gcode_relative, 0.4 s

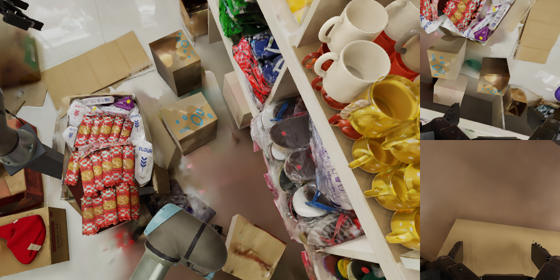R 416 -347 -357, 24 -58 -78, 82 56 -16, 88. L 378 528 427, 50 -1 -87, 0 100 -1, 88. Camera 412 -260 1087, 19 25 -95, 78 -62 0

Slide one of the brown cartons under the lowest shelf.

T1 G91 G1 X4.0 Y-11.8 Z-2.5 A0.0 B0.0 C1.1 S87.6
